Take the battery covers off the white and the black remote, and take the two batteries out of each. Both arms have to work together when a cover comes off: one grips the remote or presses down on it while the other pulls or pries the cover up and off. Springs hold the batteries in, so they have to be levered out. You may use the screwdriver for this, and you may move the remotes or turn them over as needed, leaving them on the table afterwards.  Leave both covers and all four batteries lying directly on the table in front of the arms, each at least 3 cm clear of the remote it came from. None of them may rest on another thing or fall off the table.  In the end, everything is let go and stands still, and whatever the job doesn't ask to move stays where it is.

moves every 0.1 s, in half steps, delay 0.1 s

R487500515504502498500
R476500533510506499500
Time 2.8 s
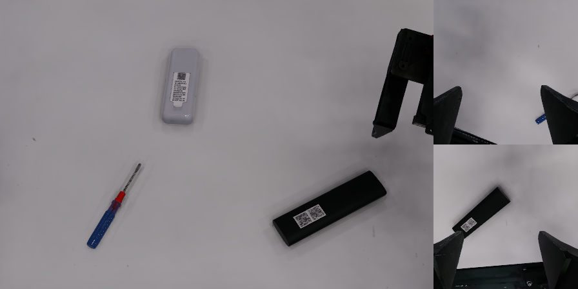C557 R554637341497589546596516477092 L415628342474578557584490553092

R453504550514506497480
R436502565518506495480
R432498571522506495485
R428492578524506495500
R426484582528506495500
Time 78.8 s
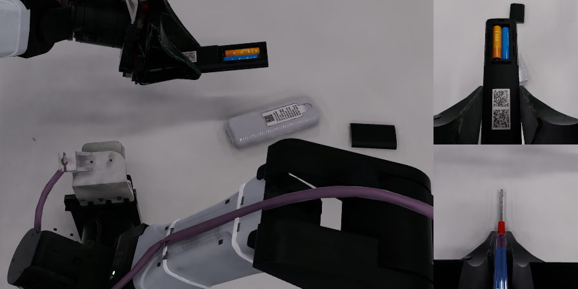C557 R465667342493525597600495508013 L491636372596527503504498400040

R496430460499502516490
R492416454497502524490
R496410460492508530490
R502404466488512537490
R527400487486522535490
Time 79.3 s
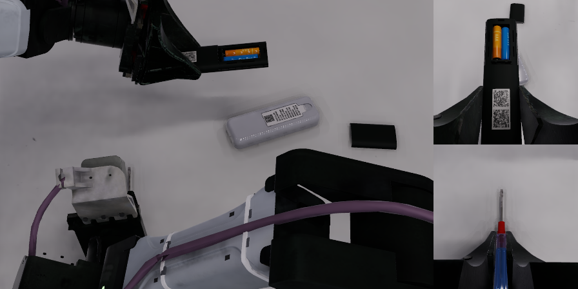C557 R468666334495533594599491509013 L491636372596527503504498400040

R552400501484528531490
R542408506493524528490
R537414512490524532490
R531418522488526539490
R535416524482530543490
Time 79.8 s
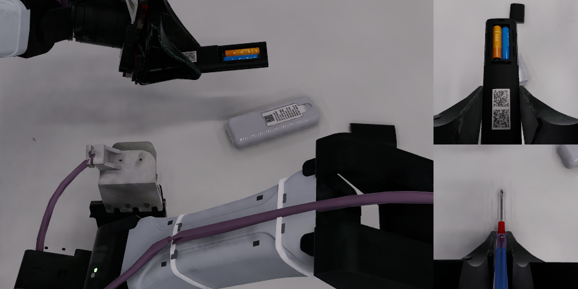C557 R478662332505544589600494498013 L491636372596527503504498400040

R537412526479532547490
R539416524479532547490
R541426520478532545490
R545436518478530541490
R549442517478530539490
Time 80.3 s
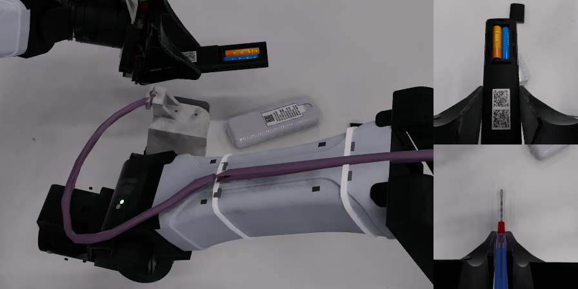C557 R487656335513562578598506479013 L491636372596527503504498400040

R548448511474530539490
R544450504468530540490
R542450504470528540490
R544450508472528539490
R546448510474528537490
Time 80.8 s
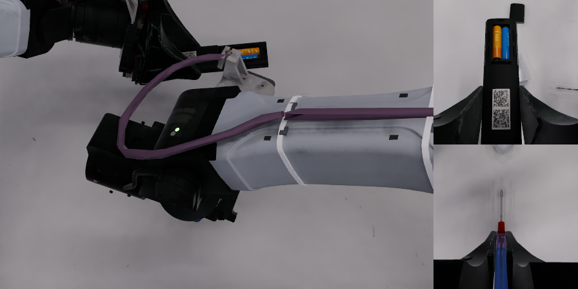C557 R498653335516580558591511460013 L491636372596527503504498400040

R543448512476528535490
R545448514476530535490 L506498502502492498490
R545450512478528533490 L514496507506486498490
R547452513478528533490 L528500491506476496490
R547452513478528531490 L539496478510470495490
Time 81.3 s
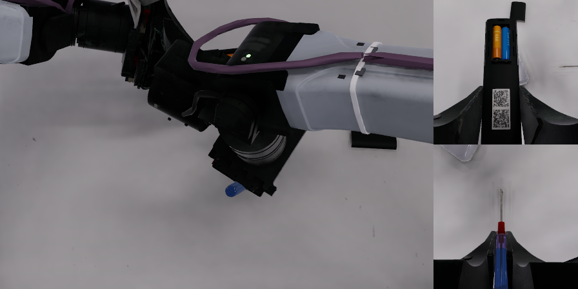C557 R508650336515592537581510442013 L492640370596528506508495400040

R547452513478528531490 L548488462512464493490
R545452512478526531490 L552474461519460491490
R543454512480522529490 L554466467521458487490
R542456510483520527490 L552468471521456487490
R532460508489514523490 L539468486519460487490
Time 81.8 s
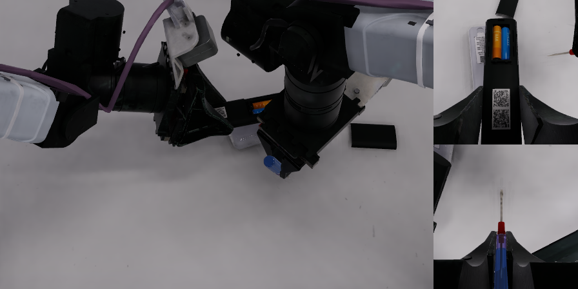C557 R519646338508599514566505425013 L502648355593531520523494403040

R530460508491512522490 L537470486517460487490
R530458510493512522490 L537468484519460485490
R529458512495512520490 L535468482517462485490
R533456516495514520490 L540468472517464485490
R533454518495514522490 L542466472517466483490
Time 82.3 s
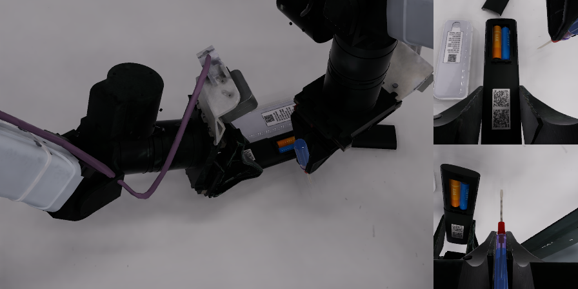C557 R525644337502600498557497418013 L510654343588533533537496407040

R531454520497514520490 L537464478517468481490
R531454526499514520490 L537478476515476481490
R528454530501514518490 L535492478513480483490
R519460527505510514490 L522494491509484484490
R512468533511508511490 L512508497507488486490
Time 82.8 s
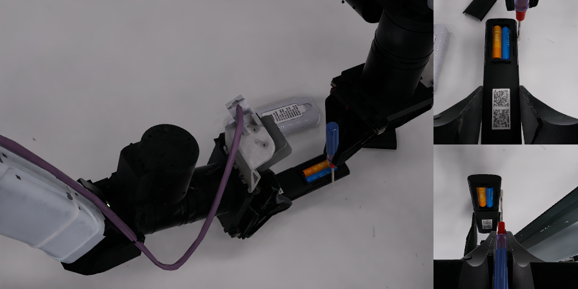C557 R533641339493599486547491412013 L518658334586531541544499410040

R506474530514504507490 L510506505507492486490
R506478530516504505490 L507502512509494484490
R505478528516502505490 L503504512507494488490
R503478528516502505490 L503494512507494488490
R501478526516500505490 L505486512507496488490
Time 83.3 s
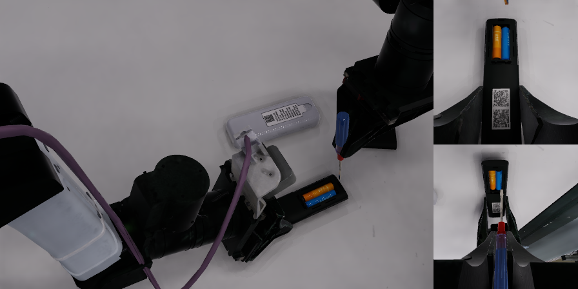C557 R534640340492599485546491412013 L518666332585533541544499410040

R501480524518500503490 L503486514507496490490
R501480524518500503490 L503486514507494490490
R501480524518500503490 L501492512504494494490
R501480524518500503490 L501498510504494496490
R499482522516500503490 L497504510502494498490
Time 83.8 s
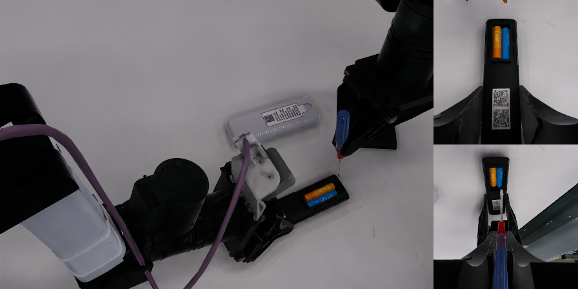C557 R534639341491599487546492411013 L519666332586531541544499410040

R499484516514500503490 L497506510
R501490510510500501490 L497510510
R502496506 L497508510
R502502502 L495508510
R502504500 L495506510
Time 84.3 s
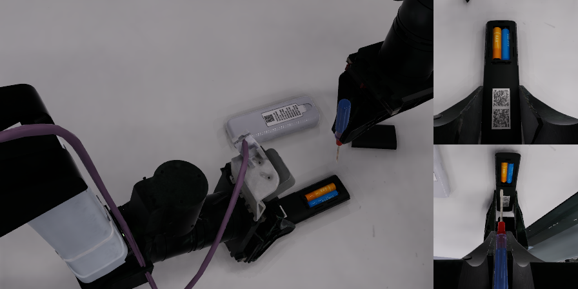C557 R534637343489599493546499411013 L519666332586529541544499410040

R502504500 L496506508
R500504498 L496506508
R500504498 L495506510
L496506508
L496506508
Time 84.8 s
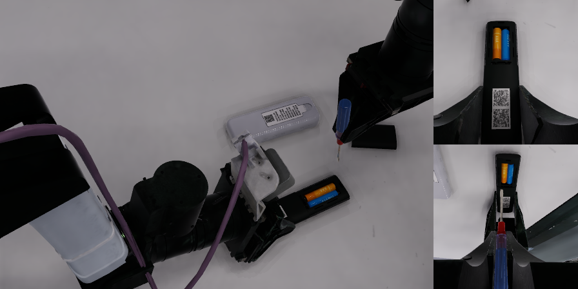C557 R534637343489599494546499411013 L519666333586529542544499410040

L496506506
L496504504
L498504502
L498504500
L498504500
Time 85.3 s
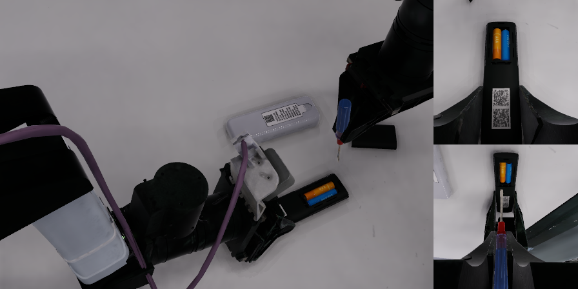C557 R534637343489599494546499411013 L519667333585529543546499411040

L498504500
L498504500
L498504500
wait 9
R494512508506500504490
R489520519514498509490
R487532519515498511490
R487530521517496511490
R487522519517496511490
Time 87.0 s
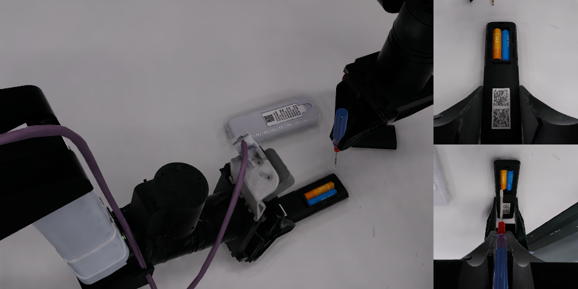C557 R534644343489599494546500411013 L519667333585529543546499411040

R487506517515496511490
R489498513512498509490
R494496508508498506490
R496498502504498506490
R498502496500498504490
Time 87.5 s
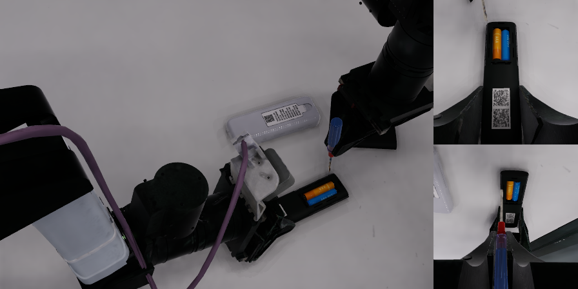C557 R533648345488599497547503412013 L519667333585529543546499411040

R498502496
R498504498498498502490
R498506498496500502490
R496504500
hold
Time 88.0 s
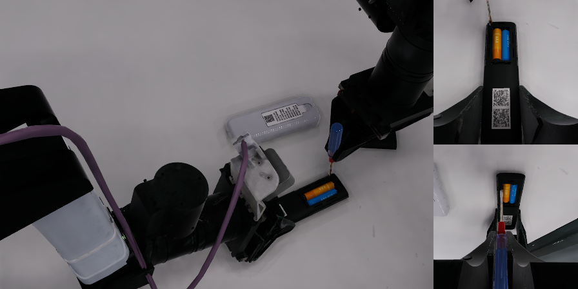C557 R533649344488599495547501412013 L519667333585529543546499411040

R496498500
R496496500
R496496500
R498496500
R498496500
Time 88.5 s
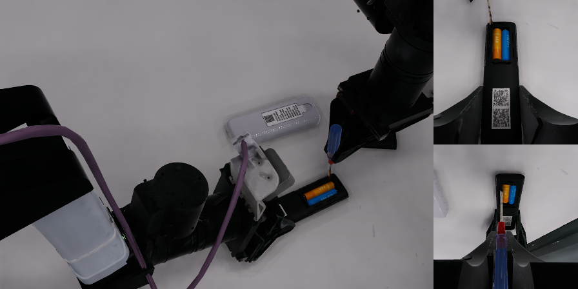C557 R533650344488599495547501412013 L519667333585529543546499411040

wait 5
R502498500
hold
R502498498
R502498496
R502498496
R502498496
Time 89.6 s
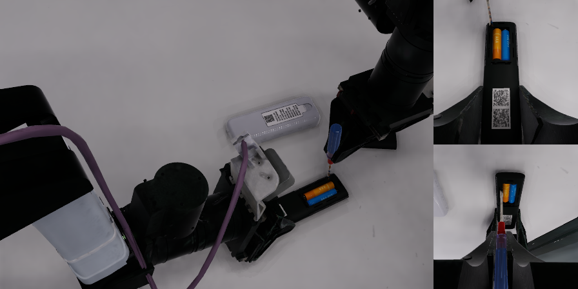C557 R533650344487599494547501412013 L519667333585529543546499411040

hold
hold
hold
hold
hold
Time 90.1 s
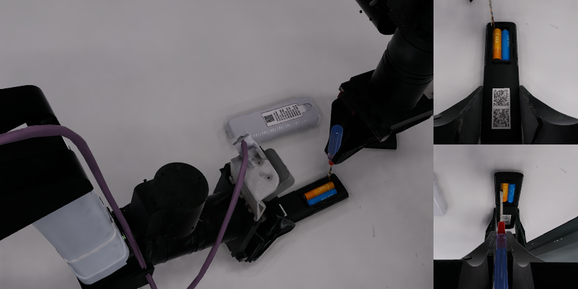C557 R533649343487599495547502412013 L519667333585529543546499411040

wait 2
R500502500
R500504500
R500506500
R500506500498500500490
R500506500
R500508500496500498490
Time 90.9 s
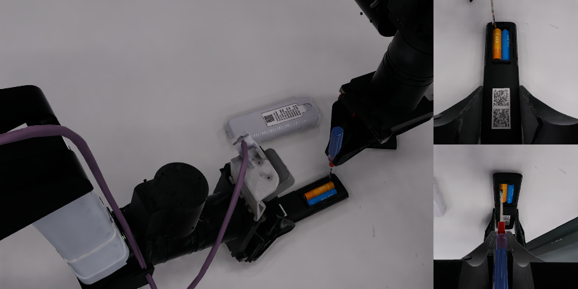C557 R533650343487599494547501412013 L519667333585529543546499411040

R500512500
R500514500494500498490
R500516498492500498490
R500518498492500498490
R500522498490500495490
R500522498490500495490
R500520498492500496490
R500514498494500498490
R498512500
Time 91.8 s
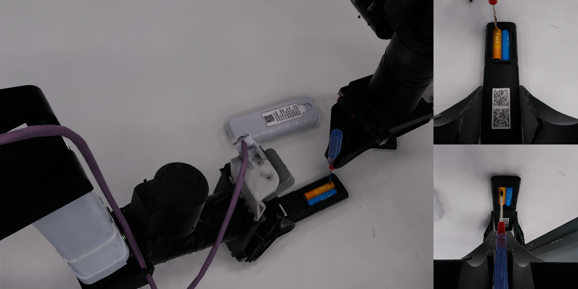C557 R534651343488599492547499412013 L519667333585529543546499411040

R498512500494500498490
R498512500494500498490
R500500500500500500490
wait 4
R502500502
R506500504500502500490
R508500504
R510500507500504500490
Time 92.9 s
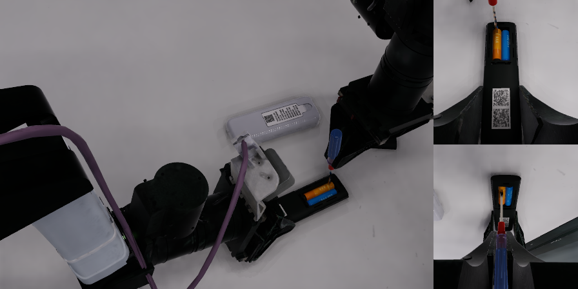C557 R534651343487599492546499411013 L519667333585529543546499411040

R510500507500504500490
R510500505
R508500504500504500490
R508500502
R508500502
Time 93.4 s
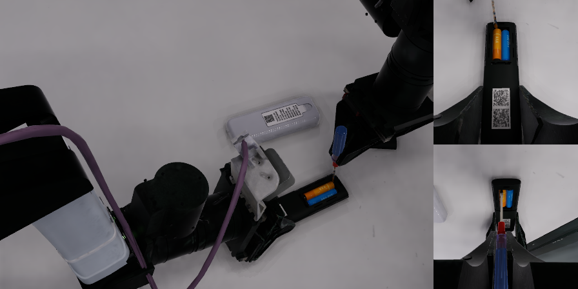C557 R535651344487599492545499411013 L519667333585529543546499411040

R508500502
R508500502
R508502502
R508502502
R508502502
R508502502
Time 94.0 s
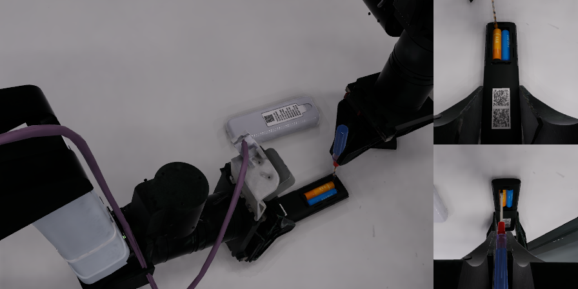C557 R535651344486599492544499410013 L519667333585529543546499411040

R506504502500496496490
R506506500500494494490
R504508500498492496490
R504510502498494498490
R506512502496494500490
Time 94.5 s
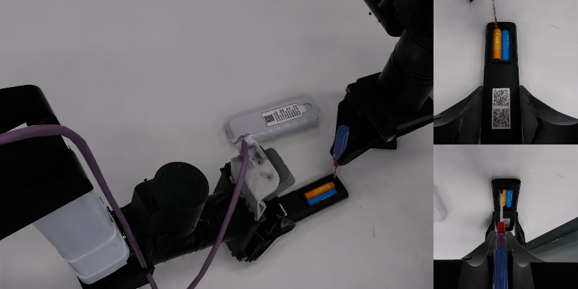C557 R535651344486599492546499411013 L519667333585529543546499411040

R506512502494496502490
R506512502494498502490
R508514502494500500490
R506512502
R506512502
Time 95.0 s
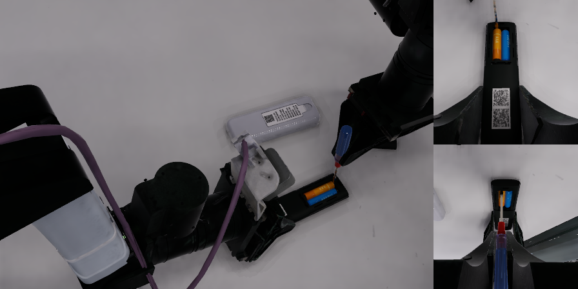C557 R536651344483598490547499412013 L519667333585529543546499411040

R504512502
R504512502
R504512502
R504512502
R504510502
R504508502
R504504502
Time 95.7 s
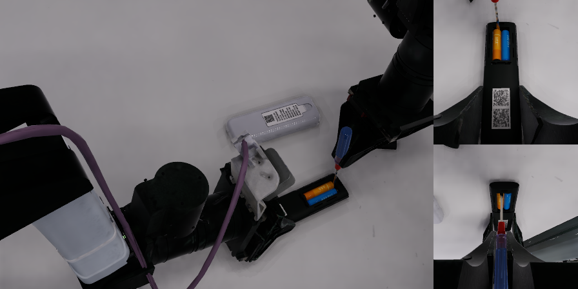C557 R536653344483598488547497412013 L519667333585529543546499411040

R504502502
R504500502
R504500502
R504500502
R502500502
R504500502
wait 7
R502500502498498504490
R500498500497498510490
R502498500493496518490
R504498500489496527490
R506498502486498533490
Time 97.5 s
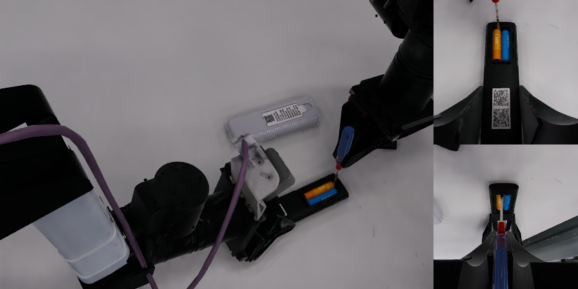C557 R537653344480597486548497412013 L519667333585529543546499411040

R504498500484498537490
R500494498484498539490
R498492498484496539490
R496490498484498537490
R494488496486498535490
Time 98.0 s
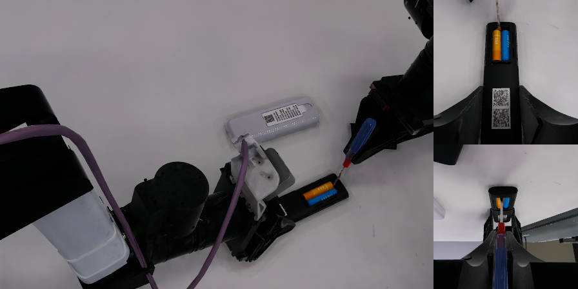C557 R540654346465591477547496412013 L519667333585529543546499411040

R492486496488500531490
R490484495490500530490
R488480495493500524490
R486478493493500522490
R484474493495500518490
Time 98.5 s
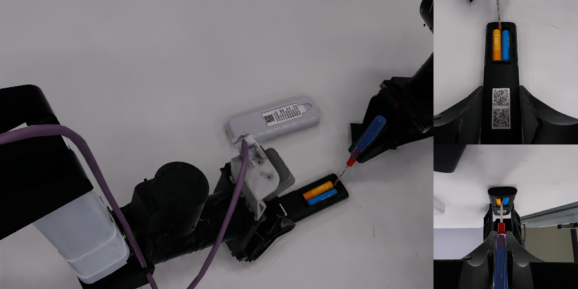C557 R541654346457586473548496412013 L519667333585529543546499411040

R484472493495502518490
R484470491493504518490
R484468491493504518490
R486464493493504518490
R486462493495504518490
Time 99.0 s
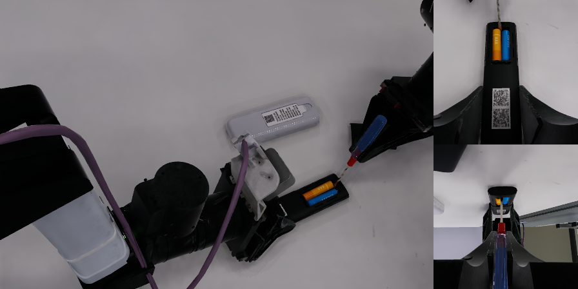C557 R542654346457586472548496413013 L519667333585529543545499411040

R486458495497504518490
R484458497501504516490
R480454503505502518490
R478448505511502519490
R478446507513504519490
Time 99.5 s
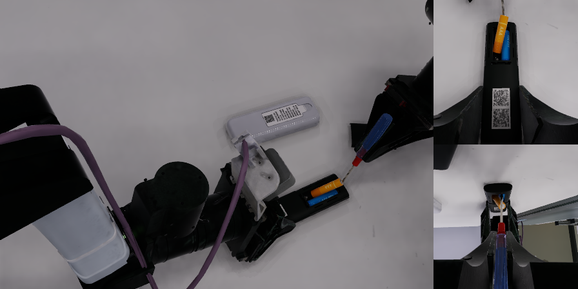C557 R543653345458586470548493413013 L519667333586529543545499411040

R478446507513504519490
R476448507513504521490
R470452504509504524490
R466454502507504524490
R464454502507504526490
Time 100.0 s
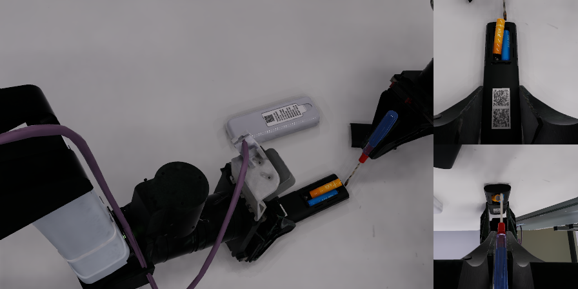C557 R545652346461588473549494413013 L519667333586529543545499411040

R464454502507504526490
R464456502505504526490
R466462500503504524490
R470472500499504522490
R474480499497504518490
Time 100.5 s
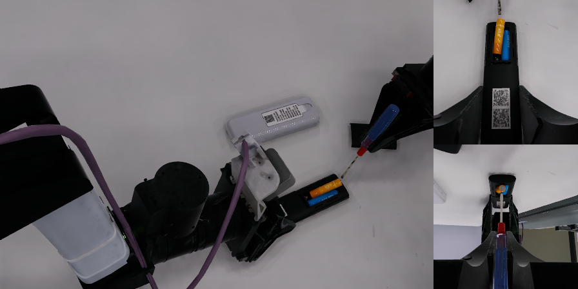C557 R543648346457587476548500412013 L519667333586529543545499411040

R480486499497502514490
R486490501499502510490
R492494502500502506490
R496498502
hold
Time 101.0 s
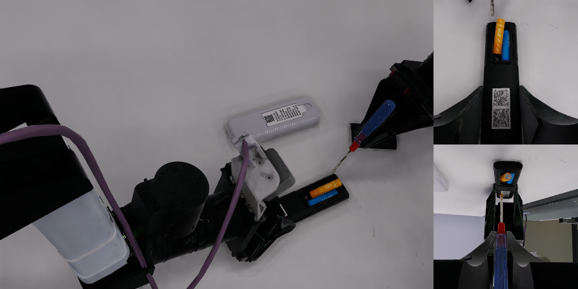C557 R540646346451584476547502412013 L519667333586529543545499411040

hold
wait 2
R490502497504502500490
R478502497510504501490
R467504486512504501490
R461508476508504500490
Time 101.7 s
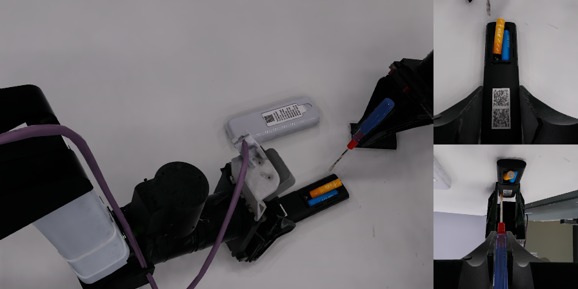C557 R539645346450584480547506412013 L519667333586529543545499411040

R463512474
R473514483502504500490
R481520485498504500490
R487524487494502500490
R491526485492502500490
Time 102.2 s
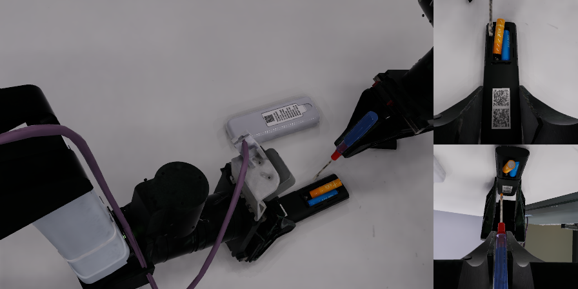C557 R534645342450585482547508412013 L519667333586529543545499411040

R491526485490502499490
R493530484488500497490
R495532486488500497490
R495530488488500497490
R497530490488502497490
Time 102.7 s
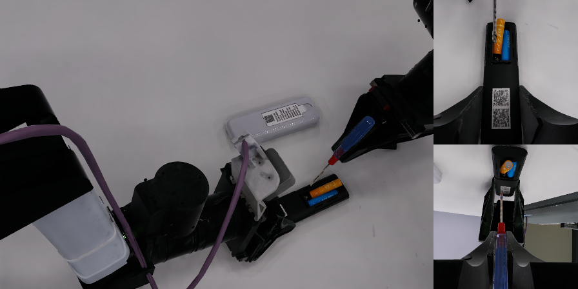C557 R534646342450585481547507412013 L519667333586529543545499411040

R497528490488502497490
R497526490490502497490
R497526490490502497490
R497526490490502497490
R497522490492500498490
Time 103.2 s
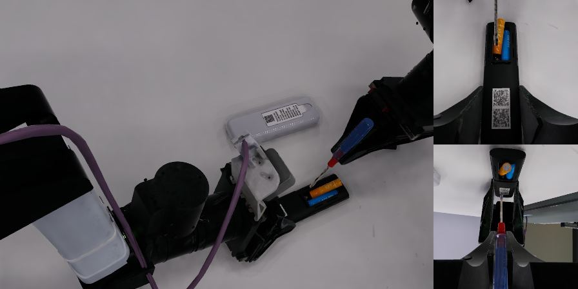C557 R534648341451584478547505412013 L519667333586529543545499411040

R498514496
R500504500
hold
hold
hold
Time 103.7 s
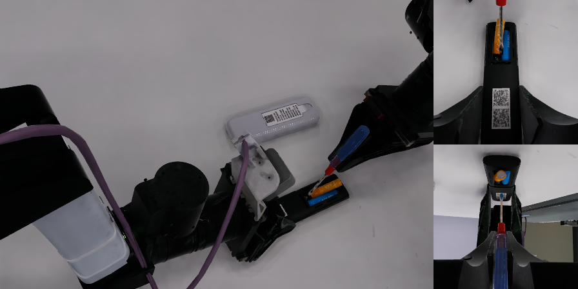C557 R533650340451584477547503412013 L519667333586529543545499411040

hold
R504502500498502500490
R506504500
R508506500496504500490
R510508501496504500490
R512508501494506500490
R512506501496506500490
R512506503496506500490
R510504503
R508502502
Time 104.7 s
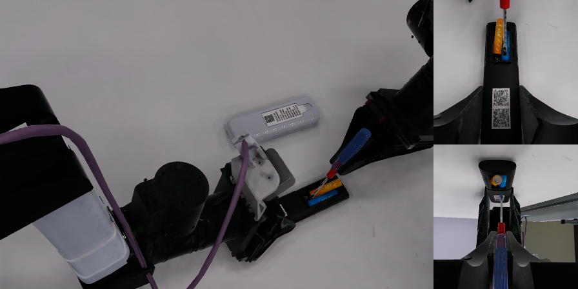C557 R534651340451584475546501411013 L519667333586529543545499411040

R506502502
R506500502
R506500502
hold
hold
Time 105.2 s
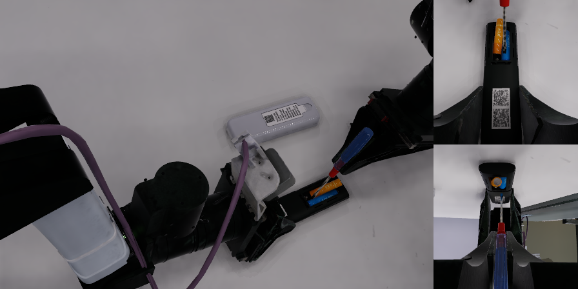C557 R535651340451584476544500410013 L519667333586529543545499411040

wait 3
R498500498
R498502498
hold
R498504498
R498506498498498500490
R498508498496498500490
R498510500
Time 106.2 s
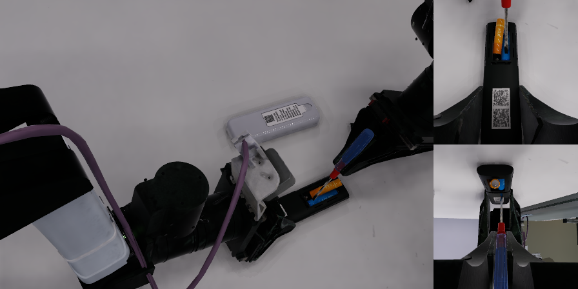C557 R535652340451583474544498410013 L519667333586529543545499411040

R498508500496498500490
R498506500
R498506500498498500490
R498506500498498500490
R498508500496498500490
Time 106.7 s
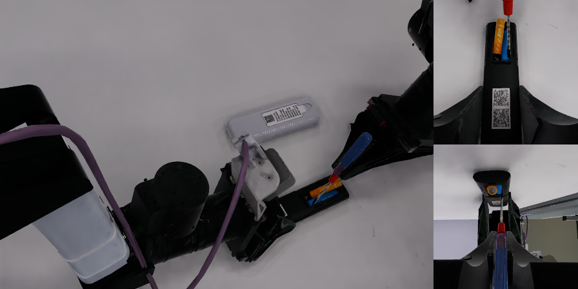C557 R535653339451582472544496410013 L519667333586529543545499411040

R500500500500500500490
R500500500500500500490
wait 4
R500500500
R498500502
R496500502502496498490
R496500502
R494500502
R494500502
R492500502502496498490
R492500502502494498490
R492500502502494498490
R490500501502494498490
R490500501502494498490
R490500501502494500490
R492502502504496492490
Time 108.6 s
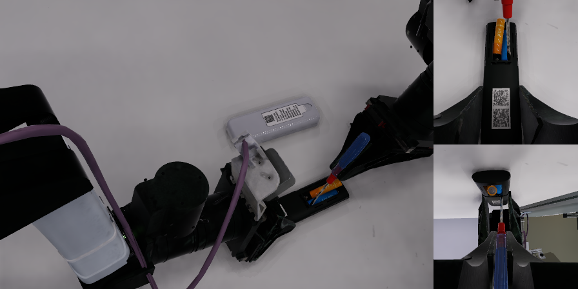C557 R534654339451582471544495411013 L519667333586529543545499411040

R496504502507498488490
R496504502513500479490
R496502500520500469490
R494502498524500463490
R496504498526500461490
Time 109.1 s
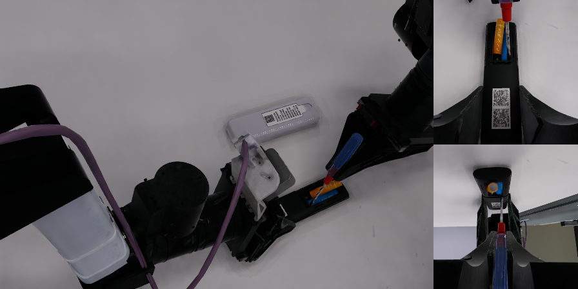C557 R532653339461589475547495412013 L519667333586529543545499411040

R498506498522504463490
R500508498520506463490
R500510498520506465490
R500510498520506467490
R504510500513506475490
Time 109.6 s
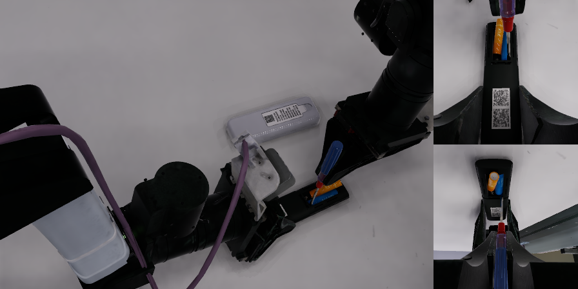C557 R530652337480597485548497412013 L519667333586529543545499411040

R504508500511504483490
R504506500507504488490
R504506502507502490490
R506506502504502492490
R508506502504502494490
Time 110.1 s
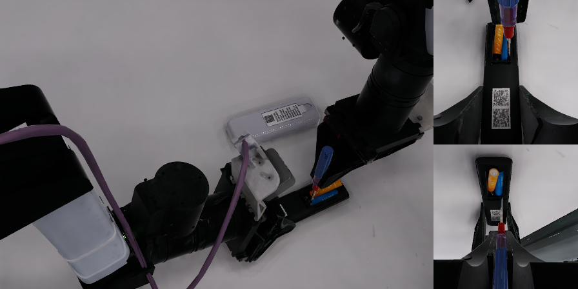C557 R529653336485598489547497412013 L519667333586529543545499411040

R508506502504502494490
R508506502
R508506502
R508506502
R508504502
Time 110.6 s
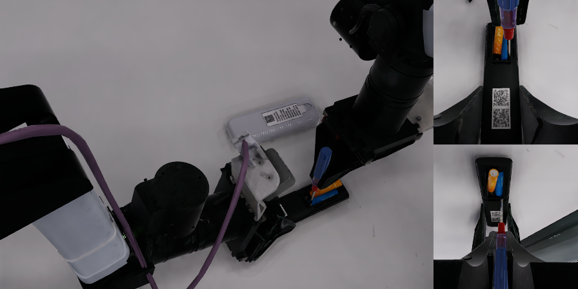C557 R529653336486598489547497412013 L519667333586529543545499411040

R508504502
R508504502
R508504502
R508504502
R508504504
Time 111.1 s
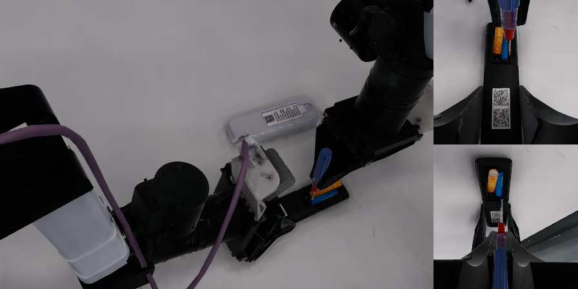C557 R529653336486599490547498412013 L519667333586529543545499411040

R508504504
R506504504
R506504504
R506502504
R506502504
R506502504
R506502504
R506502502
R506502502
R506502502
R506502502
R504502502
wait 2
